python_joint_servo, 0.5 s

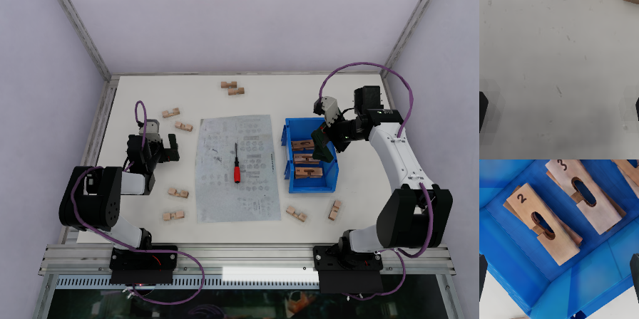R joints 0 82 68 -53 -34 -42, 304 -236 159, 34 55 -76, 78 -62 -10, 87. L joints -2 90 22 46 3 -1, 379 286 47, 92 -6 -38, -5 -100 4, 87. Camera -173 1 948, 48 2 -88, 1 -100 -2
right.servo_j([-0.008, 1.439, 1.194, -0.919, -0.586, -0.739])
right.gripper.move(0.087)
left.servo_j([-0.029, 1.576, 0.383, 0.802, 0.045, -0.021])
left.gripper.move(0.087)

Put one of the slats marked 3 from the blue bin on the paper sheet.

right.servo_j([0.021, 1.830, 1.563, -1.310, -0.730, -1.550])
